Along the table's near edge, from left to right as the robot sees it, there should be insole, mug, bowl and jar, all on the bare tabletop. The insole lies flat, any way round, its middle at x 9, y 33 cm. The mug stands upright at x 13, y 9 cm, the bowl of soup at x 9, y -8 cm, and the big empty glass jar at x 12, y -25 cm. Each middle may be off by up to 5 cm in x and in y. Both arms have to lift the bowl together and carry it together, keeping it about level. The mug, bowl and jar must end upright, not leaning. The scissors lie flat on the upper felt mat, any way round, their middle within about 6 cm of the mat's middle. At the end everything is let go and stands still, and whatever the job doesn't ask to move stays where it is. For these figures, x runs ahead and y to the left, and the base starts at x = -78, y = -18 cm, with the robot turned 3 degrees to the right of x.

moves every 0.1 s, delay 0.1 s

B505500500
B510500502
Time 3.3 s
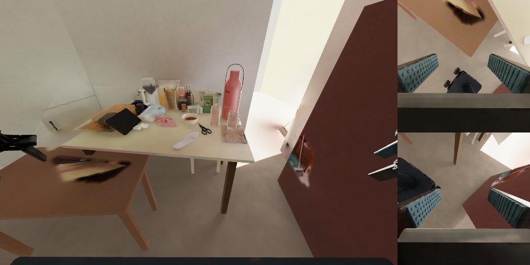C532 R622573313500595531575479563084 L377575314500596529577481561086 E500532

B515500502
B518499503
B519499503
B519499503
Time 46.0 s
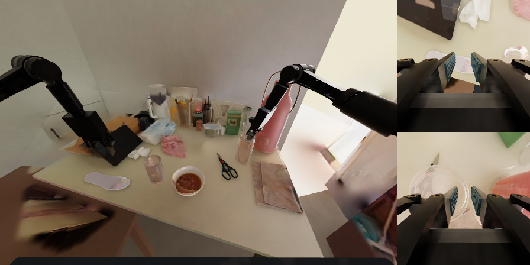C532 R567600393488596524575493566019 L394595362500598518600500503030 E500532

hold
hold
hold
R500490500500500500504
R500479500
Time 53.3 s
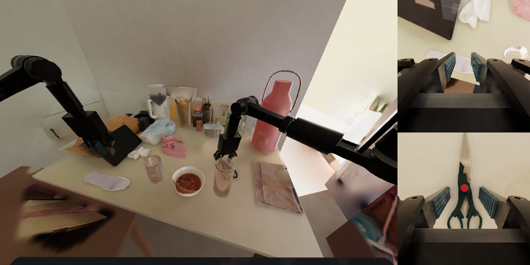C532 R533632382496599516597499525056 L394595362500598518600500503030 E500532

hold
R500500500501500500468
R500500500500500500468
R500500500500500500478
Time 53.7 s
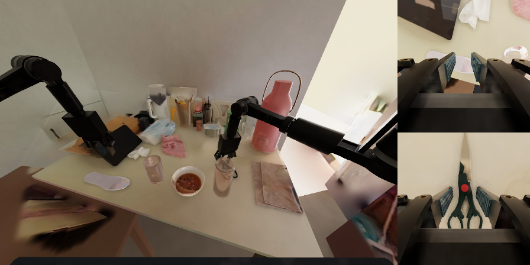C532 R533632382496599517597499525038 L394595362500598518600500503030 E500532

R500500500500501500495
R500500500500500500494
R499500500500500500494
R500490500500500500504
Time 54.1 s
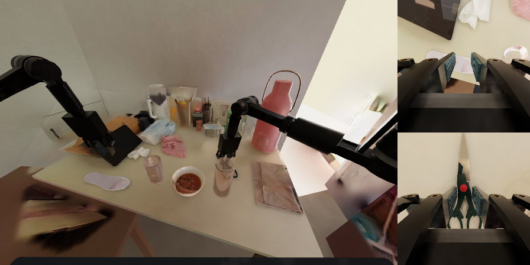C532 R534632382497598517597499525030 L394595362500598518600500503030 E500532

R500479500
R500476500
R500477500
R500487500
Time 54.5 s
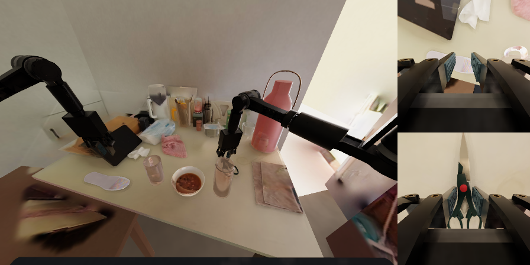C532 R534625382497599517597499525030 L394595362500598518600500503030 E500532

R500497500
hold
hold
R510500500500501500500
R521499500500502500500
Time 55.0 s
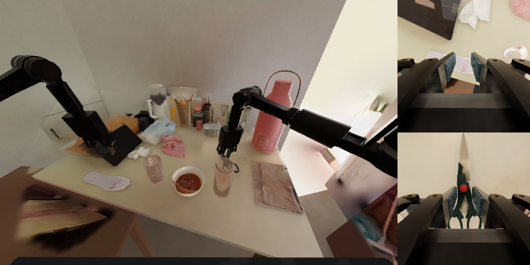C532 R534622382497598517597499525030 L394595362500598518600500503030 E500532

R537498492500507500500
R548497483500511500500
R554496476500513500500
R557496470500516500500
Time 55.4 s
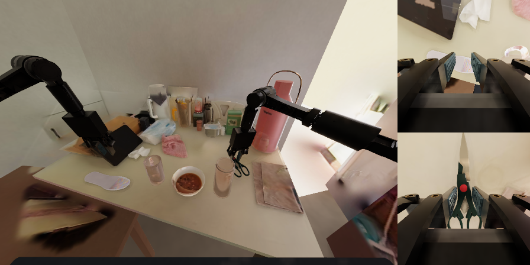C532 R550622376498599517599500513030 L394595362500598518600500503030 E500532

R557496468500517500500
R556496468500517500500
R556496469500516500500
R556497469500516500500
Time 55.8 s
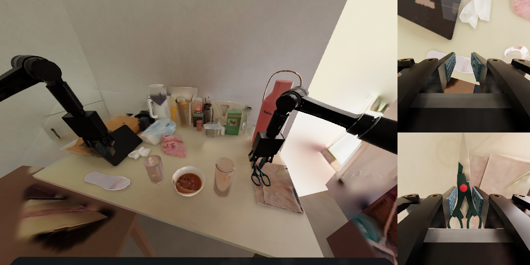C532 R573620362502599516599500488030 L394595362500598518600500503030 E500532

R548502475500514500500
R539507481500511500500
R523516490500506500500
R507523497
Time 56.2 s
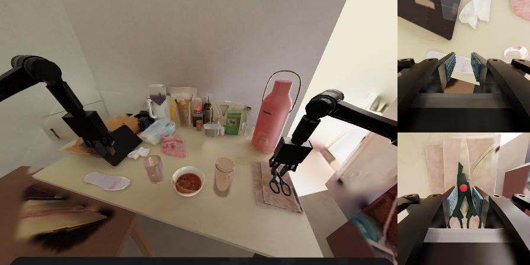C532 R592621353506599516595499470030 L394595362500598518600500503030 E500532

R501520499
R501514500
R500507500
hold
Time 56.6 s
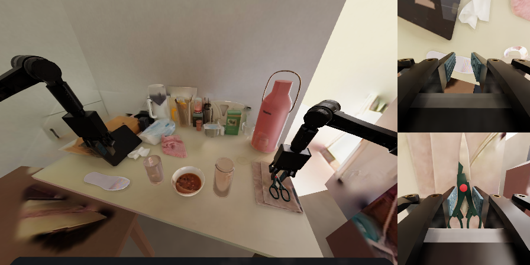C532 R593629352506599515595499469030 L394595362500598518600500503030 E500532

hold
hold
R500500500500501500526
R500500500500501500526
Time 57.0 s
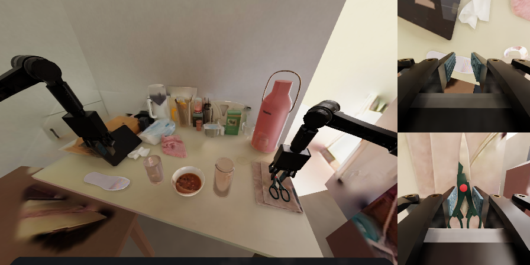C532 R593629352506599516595499469032 L394595362500598518600500503030 E500532

R500500500500500500521
R501500500500500500507
hold
hold
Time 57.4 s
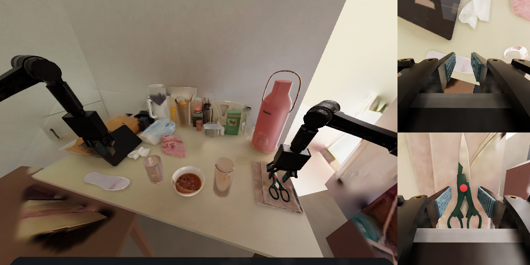C532 R593629352506599516595499469051 L394595362500598518600500503030 E500532

hold
R500490500
R500480500
R499466498
R499455495
R498451493
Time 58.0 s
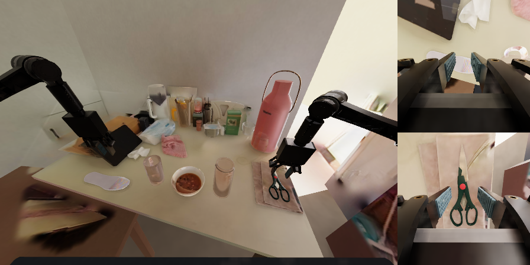C532 R593618351506599515595499468051 L394595362500598518600500503030 E500532

R498452490
R499464492
R499476495
R499488497
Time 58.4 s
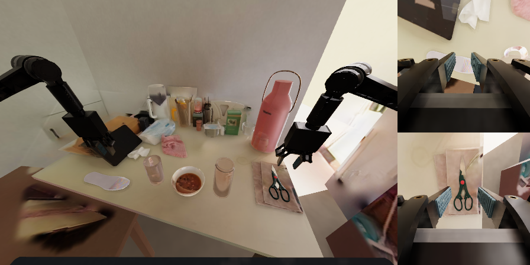C532 R592601347506599516595499468051 L394595362500598518600500503030 E500532

R500497500
hold
hold
hold
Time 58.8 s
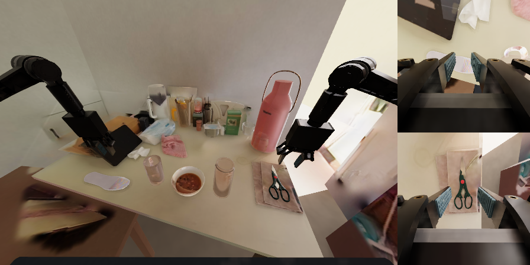C532 R592599347506598516595499468051 L394595362500598518600500503030 E500532

hold
hold
hold
hold
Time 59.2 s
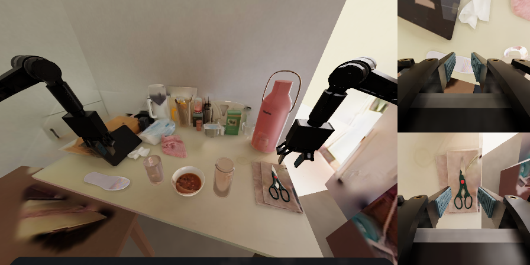C532 R592598347506598516595499468051 L394595362500598518600500503030 E500532

hold
hold
hold
hold
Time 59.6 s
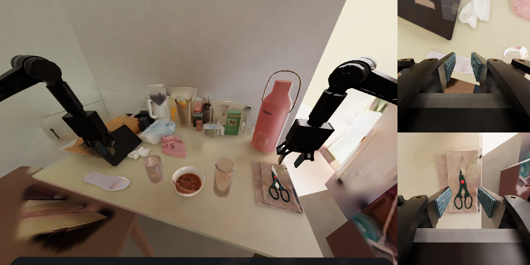C532 R592598347506598516595499468051 L394595362500598518600500503030 E500532

hold
hold
hold
hold
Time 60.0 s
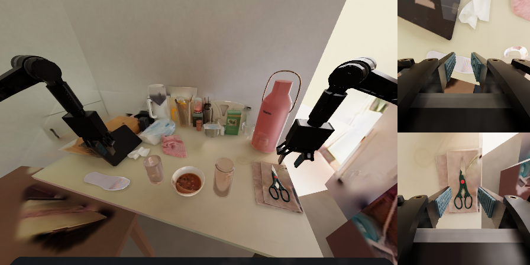C532 R592599347506598516595499468051 L394595362500598518600500503030 E500532

done
